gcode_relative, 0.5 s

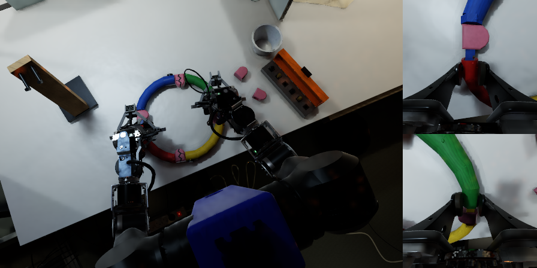R 292 -133 19, 18 -2 -98, -25 -97 -2, 30. L 313 125 21, 28 -9 -96, -25 -97 2, 30. Camera 93 12 919, 14 -6 -99, -41 -91 0

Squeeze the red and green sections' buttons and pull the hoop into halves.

T1 G91 G1 X13.6 Y-3.2 Z4.9 A-0.2 B-0.1 C-0.1 S0.0
T2 G91 G1 X-32.2 Y7.9 Z1.7 A0.1 B-0.1 C0.1 S0.0
